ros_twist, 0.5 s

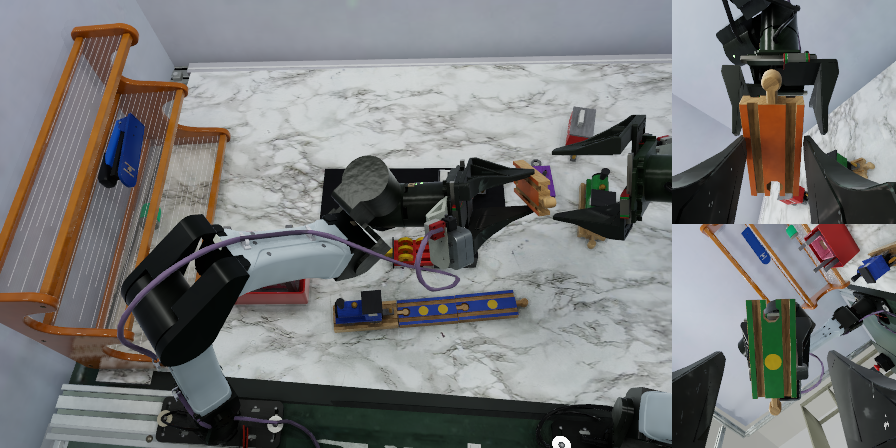R 275 -186 268, 33 86 -40, -61 -13 -78, 84. L 254 -136 281, -9 -97 22, -61 -12 -79, 44. Camera -128 5 865, 49 14 -86, 8 -99 -12

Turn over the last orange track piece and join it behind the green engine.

right_twist: {linear: {x: 0.005, y: 0.039, z: -0.008}, angular: {x: -0.02, y: -0.01, z: 0.01}}
right_gripper: {position: 0.085}
left_twist: {linear: {x: 0.000, y: 0.000, z: 0.000}, angular: {x: 0.00, y: 0.00, z: 0.00}}
left_gripper: {position: 0.000}
